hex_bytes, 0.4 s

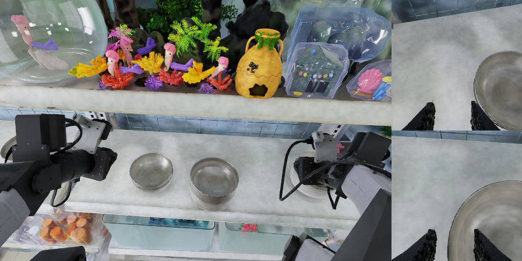R 321 462 352, -2 68 73, 100 0 3, 34. L -220 404 332, 18 64 74, 97 2 -25, 33. Camera 555, 1 68 73, 100 -2 0

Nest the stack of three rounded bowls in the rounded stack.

7F68088097F17F8809A287F05CA7928D0830744A30
